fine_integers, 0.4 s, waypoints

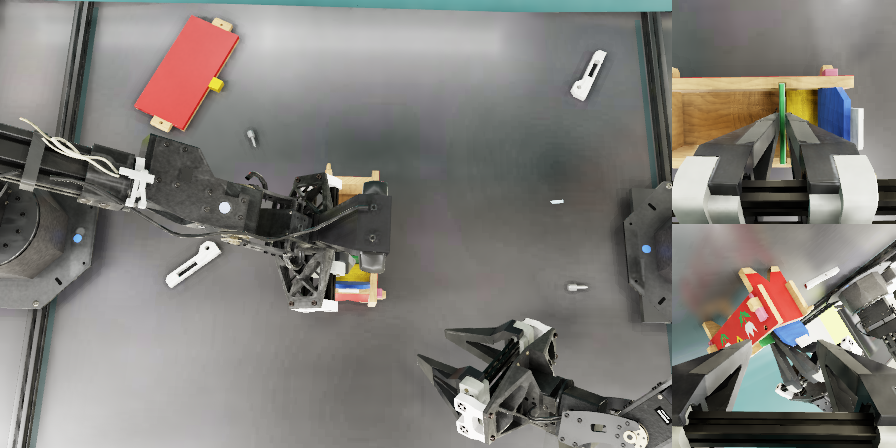R -146 -99 125, 31 75 -58, -59 64 50, 49. L -32 13 97, 0 -50 -87, -100 0 0, 3. Camera -173 14 812, 25 2 -97, 3 -100 -1
-14573,-9882,12470,-6009,23139,9758,4943,-3193,1265,9663,19281,-19287,5128,275

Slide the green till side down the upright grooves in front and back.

-14559,-9826,12471,-5935,23138,9796,4980,-3241,1354,8359,19262,-19280,5161,0
